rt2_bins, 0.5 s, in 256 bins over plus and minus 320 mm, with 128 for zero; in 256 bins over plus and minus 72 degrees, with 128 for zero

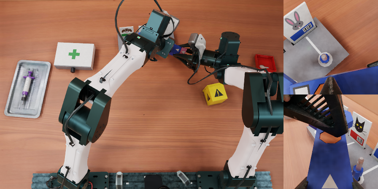R 455 -100 95, 38 89 -25, 92 -40 0, 36. L 483 -49 123, 53 -36 -77, -56 -83 0, 0. Camera 22 29 897, 32 1 -95, -1 -100 -1

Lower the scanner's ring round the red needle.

0 128 128 128 128 128 128 190 128 128 128 128 128 128 255
